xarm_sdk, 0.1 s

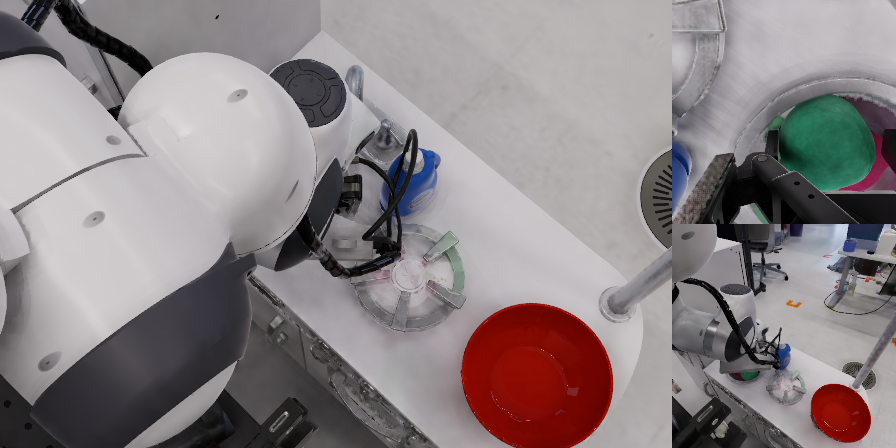R 547 98 15, -1 7 -100, -72 69 6, 74. Camera 322 -206 1036, 23 24 -94, 72 -69 0
arm.set_servo_cartesian([546.8, 98.0, 15.1, 176.5, 2.5, -133.8])
arm.set_gripper_position(720)

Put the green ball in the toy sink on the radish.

arm.set_servo_cartesian([544.9, 99.0, 16.3, 176.5, 2.4, -133.8])
arm.set_gripper_position(718)
